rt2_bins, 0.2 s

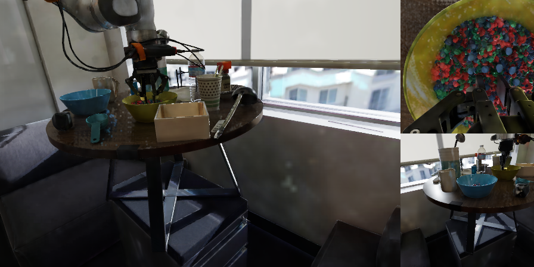R 576 -58 46, -3 -2 -100, -81 58 2, 22. Camera 74 -625 235, 74 55 -38, 58 -82 -6

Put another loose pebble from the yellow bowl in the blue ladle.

0 128 128 128 128 128 128 199
